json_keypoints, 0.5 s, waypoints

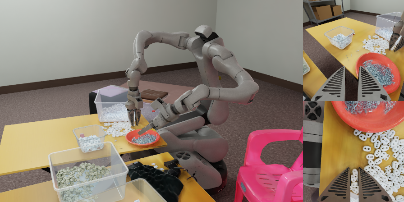R 460 -20 17, -3 -6 -100, 99 14 -4, 21. L 517 310 125, 52 -56 -65, -73 -68 0, 39. Camera 974 1683 822, -33 -88 -34, -94 35 0
{"right": {"points": [463.1, -12.5, 136.7, 439.3, -23.1, 17.8, 480.3, -17.4, 16.3]}, "left": {"points": [454.8, 376.7, 202.6, 495.6, 289.9, 124.8, 538.5, 329.9, 124.8]}}

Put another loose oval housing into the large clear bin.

{"right": {"points": [464.5, -14.5, 136.5, 441.4, -25.2, 17.3, 482.9, -19.2, 16.1]}, "left": {"points": [454.9, 376.8, 202.7, 495.2, 289.5, 124.9, 539.1, 330.4, 124.8]}}
